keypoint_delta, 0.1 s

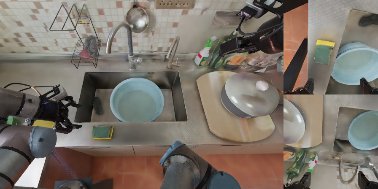R 289 308 321, -4 86 50, -99 3 -12, 88. L -256 573 205, 56 82 12, -19 -1 98, 88. Camera 748, 1 88 48, 100 -1 0

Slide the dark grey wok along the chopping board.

L462440507510477519534477526
